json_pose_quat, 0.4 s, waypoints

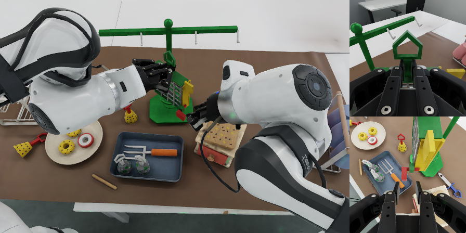R 327 -43 320, 38 44 -82, 76 -65 1, 32. L 428 28 391, 71 -61 -35, -65 -76 0, 13. Camera -14 -2 856, 52 2 -85, 3 -100 0
{"right": {"position": [0.327, -0.043, 0.320], "rotation": [0.124, -0.865, -0.399, -0.277], "gripper": 0.032}, "left": {"position": [0.428, 0.028, 0.391], "rotation": [0.200, 0.770, -0.285, 0.535], "gripper": 0.013}}

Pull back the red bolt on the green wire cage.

{"right": {"position": [0.330, -0.036, 0.321], "rotation": [0.126, -0.868, -0.396, -0.272]}, "left": {"position": [0.431, 0.024, 0.394], "rotation": [0.199, 0.766, -0.287, 0.539], "gripper": 0.000}}
